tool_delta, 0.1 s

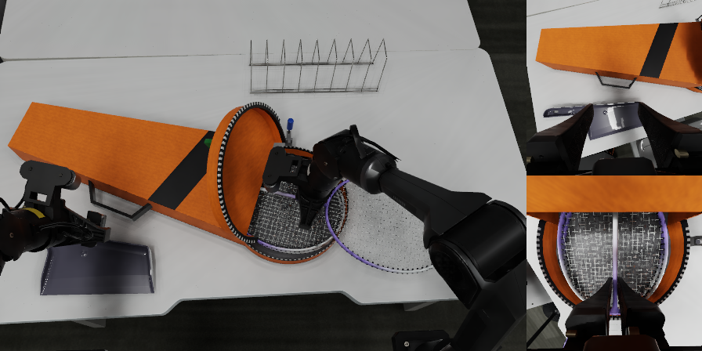R 102 847 317, -11 99 2, 27 1 96, 8. L -293 742 243, 9 89 46, 98 0 -20, 72. Camera 908, 2 92 40, 100 -2 0

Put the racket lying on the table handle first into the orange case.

R517497510501498500492 L500500500500500500499
